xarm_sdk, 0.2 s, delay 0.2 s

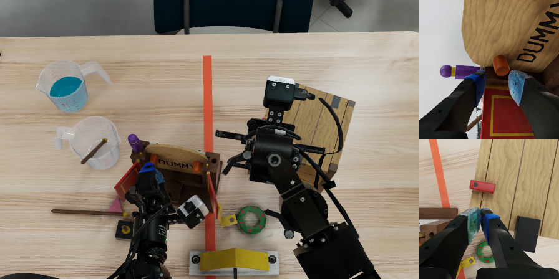R 332 -100 184, 57 -10 -82, -18 -98 0, 0. L 298 105 105, 99 4 -13, -12 -25 -96, 24. Camera 1 2 865, 43 0 -90, 0 -100 0
right.set_servo_cartesian([332.2, -99.6, 184.3, -179.9, -35.1, -10.4])
right.set_gripper_position(0)
left.set_servo_cartesian([297.7, 105.0, 104.9, -98.0, -14.1, -85.8])
left.set_gripper_position(219)

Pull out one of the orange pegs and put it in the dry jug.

right.set_servo_cartesian([332.2, -99.6, 184.5, -179.9, -35.1, -10.4])
left.set_servo_cartesian([307.6, 102.0, 102.3, -98.0, -14.1, -85.9])
left.set_gripper_position(216)
